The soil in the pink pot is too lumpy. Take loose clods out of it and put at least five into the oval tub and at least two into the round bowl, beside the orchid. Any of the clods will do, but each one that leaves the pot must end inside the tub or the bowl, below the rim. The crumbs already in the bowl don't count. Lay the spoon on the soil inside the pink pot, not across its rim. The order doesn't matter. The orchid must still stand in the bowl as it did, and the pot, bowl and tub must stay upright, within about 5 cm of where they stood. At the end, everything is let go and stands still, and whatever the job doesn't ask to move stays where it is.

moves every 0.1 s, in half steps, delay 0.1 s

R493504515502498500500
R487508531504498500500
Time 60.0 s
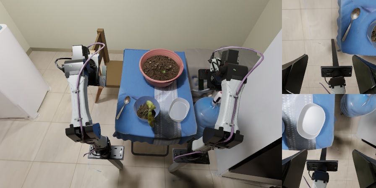C559 R584671359502588547600499497087 L437670366504588548600499493087

R477512573516494500500
R465516608524492500500
R451512652542488502500
R442502685559484504500
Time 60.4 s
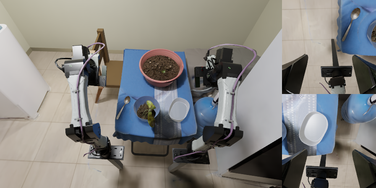C559 R579673369499585552600499503087 L437670366504588548600499493087

R433492696567478507500
R424482701573474511500
R422490683565474511500
R424502663554474513500
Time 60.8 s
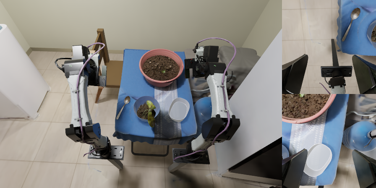C559 R570678394492570571599498514087 L437670366504588548600499493087

R433514633537480512500
R443520610525486510500
R463522574513492507500
R481520548504498504500
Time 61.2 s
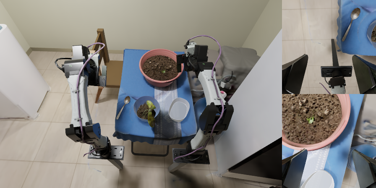C559 R562685412483560578597498523087 L437670366504588548600499493087

R491500529506500503500
R492484523508500503500
R492472519510500503500
R492474519510500503500
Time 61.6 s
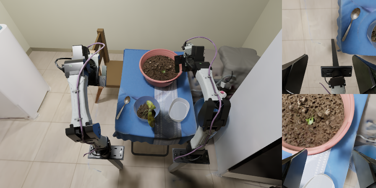C559 R562690415482562576597499523087 L437670366504588548600499493087

R492474519510500503500
R492474519510500503500
R492476517508500503500
R493484511506500501500
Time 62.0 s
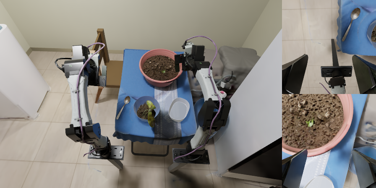C559 R561688416482560578597498523087 L437670366504588548600499493087

R494494505
hold
hold
R500504498
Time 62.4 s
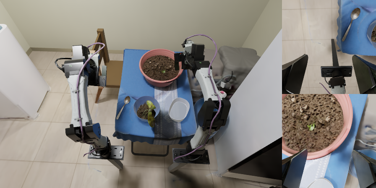C559 R560686417482558580597498523087 L437670366504588548600499493087

R500504498
R500504498
R500504498
R502504498
R502504498
R502504498
R502504498
R488510503
R475518507496500500500
R447536513490502499500
R428552521486506497500
R426552526485508495500
R434542521485512493500
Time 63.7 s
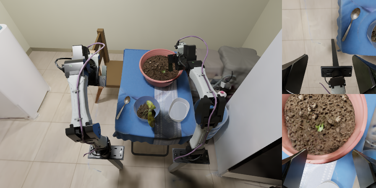C559 R550693420479562576596500526087 L437670366504588548600499493087

R456524519491510495500
R468516517494506497500
R489510507496506496500
R502506504496506496500
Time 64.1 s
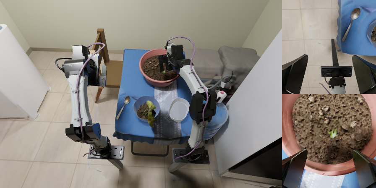C559 R539698423480564574596500526087 L437670366504588548600499493087

R510502497496506496500
R512500497496506496500
R512500497496506496500
R510500497496504496500
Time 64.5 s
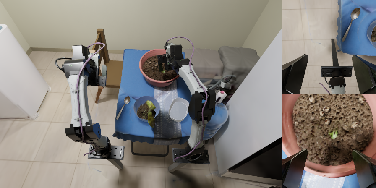C559 R538698424480564574597500526087 L437670366504588548600499493087

R510502497496504496500
R508506495
R506506495
R502504498
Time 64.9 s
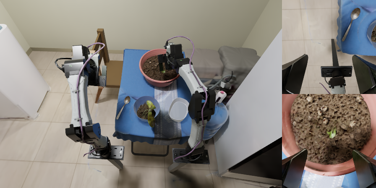C559 R539698424483566573597499524087 L437670366504588548600499493087

hold
hold
hold
R500496502
